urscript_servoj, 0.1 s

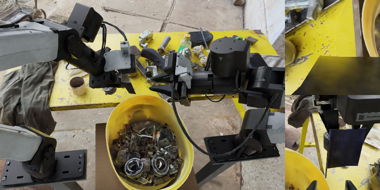R joints 54 43 18 2 -14 -24, 139 -21 158, 33 86 -38, 93 -23 29, 23. L joints -31 71 42 -33 25 59, 208 71 105, 16 -58 -80, -97 4 -22, 38. Camera -174 80 567, 56 -13 -82, -13 -99 6
servoj([0.9487, 0.7435, 0.3130, 0.0270, -0.2362, -0.4220]) # right
rq_move(194) # right
servoj([-0.5442, 1.2365, 0.7354, -0.5688, 0.4289, 1.0225]) # left
rq_move(157) # left

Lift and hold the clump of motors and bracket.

servoj([0.9540, 0.7432, 0.2952, 0.0554, -0.2361, -0.4159]) # right
rq_move(196) # right
servoj([-0.5366, 1.1766, 0.7271, -0.5467, 0.5131, 0.9638]) # left
rq_move(255) # left
